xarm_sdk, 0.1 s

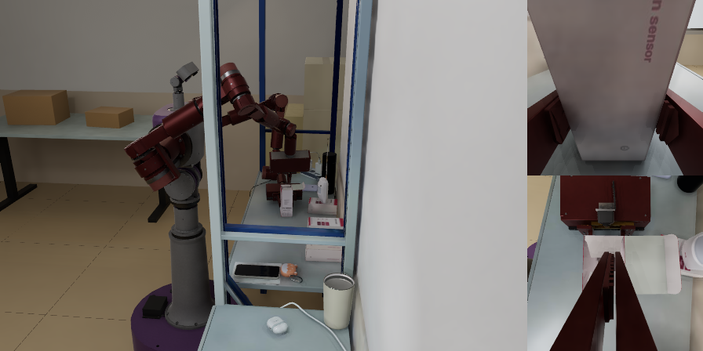R 435 69 161, -4 50 -87, 99 14 4, 0. L 424 86 45, 14 -99 -8, -99 -14 0, 47. Camera 516 -1775 854, -10 93 -34, 99 10 0
right.set_servo_cartesian([435.4, 68.8, 161.1, 177.4, -29.8, 99.2])
right.set_gripper_position(0)
left.set_servo_cartesian([424.4, 85.7, 44.5, 178.3, -85.2, -79.9])
left.set_gripper_position(436)

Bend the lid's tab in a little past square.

right.set_servo_cartesian([446.9, 73.2, 163.9, 172.1, -28.3, 101.8])
left.set_servo_cartesian([424.3, 85.8, 44.6, 177.8, -85.2, -79.4])
left.set_gripper_position(408)
